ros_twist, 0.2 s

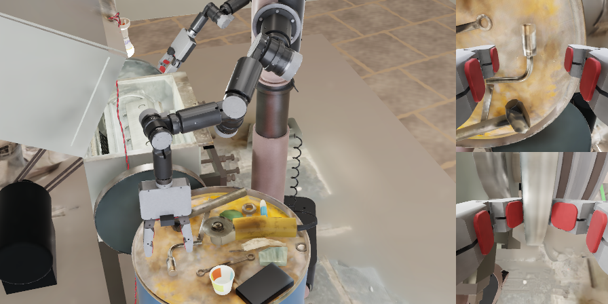R 553 -339 -12, 57 22 -79, 35 -94 -1, 15. L 284 816 75, 1 1 -100, 97 24 1, 106. Base. Head 24 60. Camera -22 1990 1378, 8 -79 -61, -99 -10 0

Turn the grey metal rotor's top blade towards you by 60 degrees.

right_twist: {linear: {x: -0.021, y: -0.009, z: -0.043}, angular: {x: 0.03, y: -0.02, z: 0.00}}
right_gripper: {position: 0.014}
left_twist: {linear: {x: 0.000, y: 0.000, z: 0.000}, angular: {x: 0.00, y: 0.00, z: 0.00}}
left_gripper: {position: 0.106}
cmd_vel: {linear: {x: 0.000, y: 0.000}, angular: {z: 0.00}}
head: {pan: 0.00, tilt: 0.00}
